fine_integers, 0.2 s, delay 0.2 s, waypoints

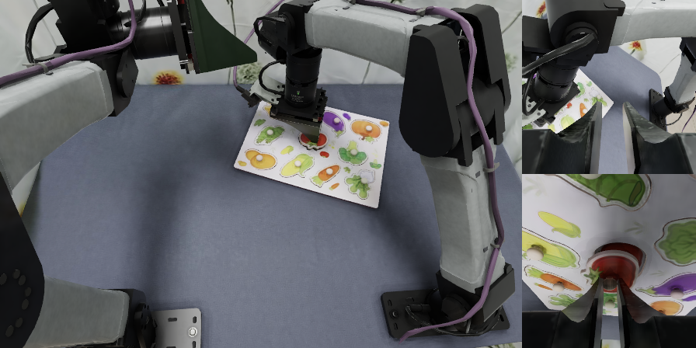R 352 -80 34, -13 -5 -99, 92 -38 -10, 13. L 328 60 270, 17 -99 -1, -83 -15 54, 19. Camera -25 77 565, 48 -7 -88, -8 -100 4
35223,-8026,3449,-25738,-17337,2043,1251,32844,6039,27009,15164,-6680,9009,1902

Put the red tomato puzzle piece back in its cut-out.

35377,-8329,2722,-25768,-17379,2007,0,32871,6031,27066,15095,-6731,9007,1944
